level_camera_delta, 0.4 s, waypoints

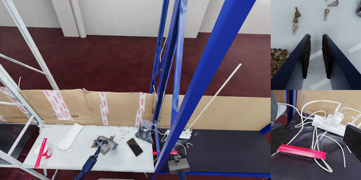R 349 1154 428, 2 37 93, 96 -27 9, 86. L -171 1221 527, 21 89 40, 88 0 -47, 16. Camera 1281, 2 71 70, 100 -2 0

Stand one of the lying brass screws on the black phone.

R500500500500500500500 L464513548451498526499
